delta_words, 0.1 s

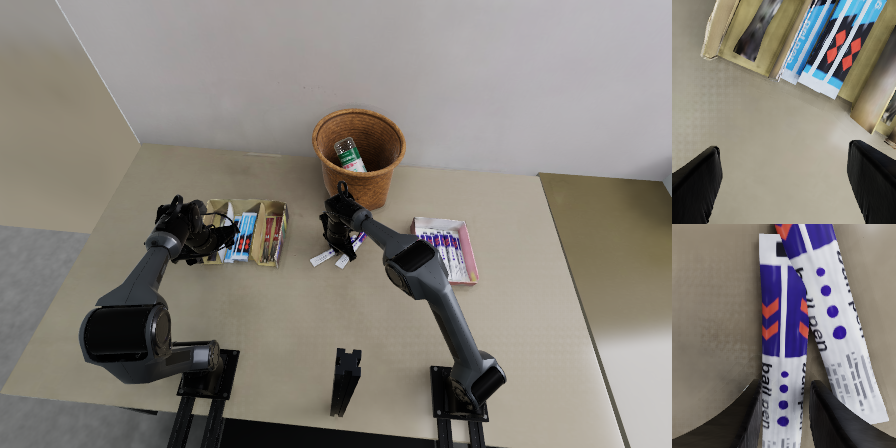R 25 906 521, -3 100 3, 54 4 -84, 25. L -287 780 434, 0 97 22, 87 -11 47, 69. Camera 926, 2 83 56, 100 -3 0

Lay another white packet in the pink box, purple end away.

R left 2 down 10 away 2 tipaway 0 open 1 L right 0 open 1
